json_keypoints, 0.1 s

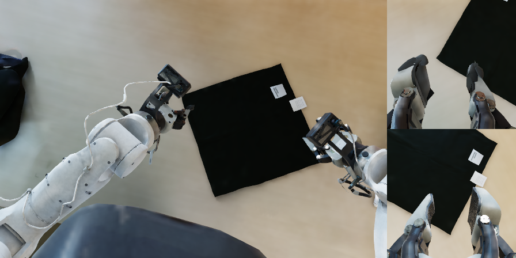R 456 -255 162, 43 62 -66, 88 -45 15, 46. L 450 74 168, 69 -31 -65, -45 -89 -5, 45. Camera 193 -25 1025, 22 6 -97, 25 -97 0
{"right": {"points": [404.5, -329.0, 240.8, 427.1, -239.8, 157.0, 484.9, -269.7, 166.7]}, "left": {"points": [367.2, 112.1, 245.9, 435.6, 45.3, 166.3, 465.1, 103.6, 169.7]}}

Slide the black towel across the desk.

{"right": {"points": [412.7, -335.3, 232.0, 425.1, -247.0, 145.3, 485.3, -269.7, 155.3]}, "left": {"points": [352.4, 86.1, 235.1, 415.8, 18.1, 152.6, 447.7, 74.4, 156.1]}}
